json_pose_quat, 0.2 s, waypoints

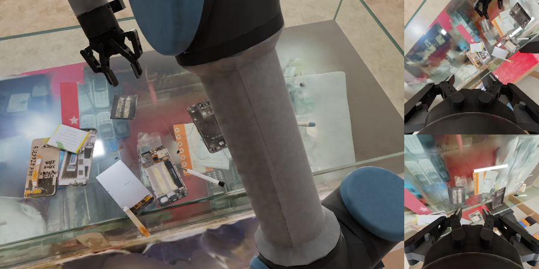R 450 46 103, -54 -23 -81, -12 -93 34, 53. L 329 299 309, -1 1 -100, -67 -74 0, 85. Camera -125 1 701, 53 -13 -84, -24 -97 0
{"right": {"position": [0.450, 0.046, 0.103], "rotation": [0.150, 0.946, -0.107, -0.266], "gripper": 0.053}, "left": {"position": [0.329, 0.299, 0.309], "rotation": [0.000, -0.934, 0.358, 0.006], "gripper": 0.085}}

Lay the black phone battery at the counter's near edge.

{"right": {"position": [0.451, 0.054, 0.077], "rotation": [0.072, 0.981, -0.124, -0.129], "gripper": 0.067}}
